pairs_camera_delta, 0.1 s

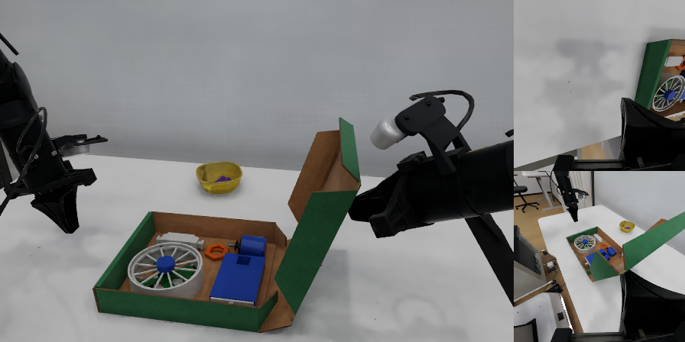R 116 41 472, -61 24 75, 67 -34 66, 0. L -287 81 643, 26 88 40, 95 -16 -26, 0. Camera 435, 0 -89 -45

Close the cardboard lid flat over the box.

R: position x=-43 y=-23 z=+1 rotation rx=+0.1 ry=+1.4 rz=+1.8 | L: position x=-2 y=+3 z=+0 rotation rx=-0.4 ry=-0.2 rz=+0.0
